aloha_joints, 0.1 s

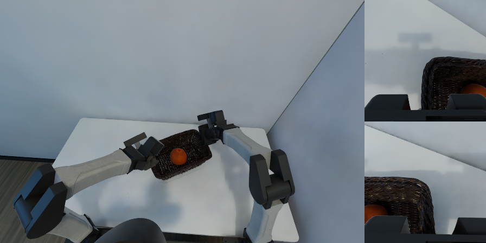R joints 17 111 82 -25 -13 -4, 431 -132 93, 47 38 -79, 46 -87 -15, 17. L joints -39 92 58 -31 -28 -64, 301 116 101, 59 13 -80, 46 -86 20, 14. Camera -52 -34 834, 65 2 -76, 5 -100 2
[-0.683, 1.601, 1.016, -0.544, -0.489, -1.125, 0.19, 0.300, 1.945, 1.424, -0.434, -0.228, -0.067, 0.22]

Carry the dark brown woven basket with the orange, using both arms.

[-0.698, 1.642, 0.968, -0.540, -0.519, -1.160, 0.00, 0.308, 1.985, 1.419, -0.417, -0.253, -0.070, 0.00]
